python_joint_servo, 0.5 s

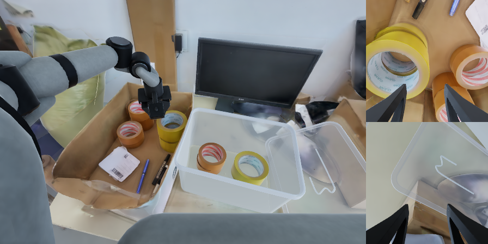R joints -91 109 -92 -115 -11 -30 -68, 266 -392 287, 0 0 -100, 89 46 0, 44. L joints -60 37 -55 -75 -33 -52 -74, 531 151 185, 0 0 -100, -19 98 0, 44. Torso joints 640. Base. Camera 64 58 620, 70 0 -72, 0 -100 0
right.servo_j([-1.582, 1.906, -1.604, -2.007, -0.197, -0.527, -1.193])
right.gripper.move(0.044)
left.servo_j([-1.042, 0.639, -0.959, -1.317, -0.575, -0.914, -1.294])
left.gripper.move(0.044)
torso.move(0.640)
base.move(0.000, 0.000, 0.000)

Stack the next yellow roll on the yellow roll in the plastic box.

right.gripper.move(0.045)
left.servo_j([-1.014, 0.589, -0.908, -1.244, -0.664, -0.950, -1.257])
left.gripper.move(0.045)
